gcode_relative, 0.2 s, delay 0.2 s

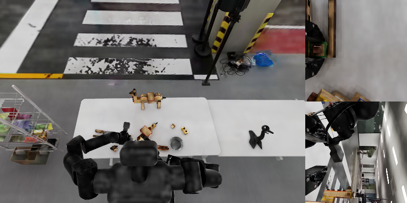R 320 29 247, 77 64 -1, 64 -77 1, 47. L 400 133 29, 31 -7 -95, -19 -98 1, 31. Camera -94 -38 1429, 53 -4 -85, -4 -100 2

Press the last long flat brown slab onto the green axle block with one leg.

T1 G91 G1 X-0.7 Y-30.4 Z-0.5 A-0.1 B0.0 C0.1 S48.0
T2 G91 G1 X-1.3 Y0.0 Z-1.3 A0.0 B0.0 C0.0 S47.4
